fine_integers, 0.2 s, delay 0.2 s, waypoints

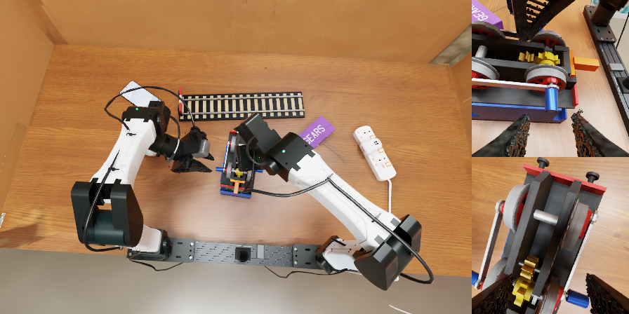R 263 -6 188, 28 22 -93, 23 -96 -16, 55. L 240 115 178, -18 -80 -57, -98 9 18, 32. Camera 28 31 901, 31 1 -95, 5 -100 1
26281,-612,18770,-28942,-3041,-4528,5507,23958,11470,17813,15871,-15924,6356,3193

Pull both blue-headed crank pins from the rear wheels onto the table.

24969,-3587,19307,-24523,-9034,-6203,5576,23911,11429,17886,15830,-15999,6466,3149
